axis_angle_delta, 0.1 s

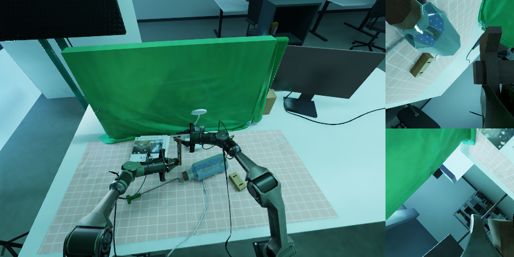R 484 70 259, 33 91 -25, -71 6 -70, 34. L 360 92 222, 37 -81 -46, 71 -7 70, 12. Camera -42 31 916, 66 -4 -75, -8 -100 -2

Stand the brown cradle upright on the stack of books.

right position: -0.2 -0.2 0.0; rotation: -0.04 0.40 0.92 0.6; gripper: 3.5
left gripper: 0.0
